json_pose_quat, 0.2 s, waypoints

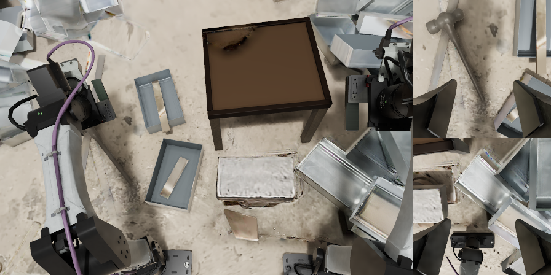R 273 -271 316, 45 -1 -89, -2 -100 0, 87. L 346 366 226, 60 20 -77, 33 -95 1, 76. Camera -9 -3 884, 40 10 -91, 4 -99 -10
{"right": {"position": [0.273, -0.271, 0.316], "rotation": [0.003, 0.973, -0.009, 0.229], "gripper": 0.087}, "left": {"position": [0.346, 0.366, 0.226], "rotation": [0.053, -0.928, -0.156, -0.333], "gripper": 0.076}}

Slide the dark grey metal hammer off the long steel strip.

{"left": {"position": [0.368, 0.403, 0.209], "rotation": [0.085, -0.902, -0.214, -0.364], "gripper": 0.071}}
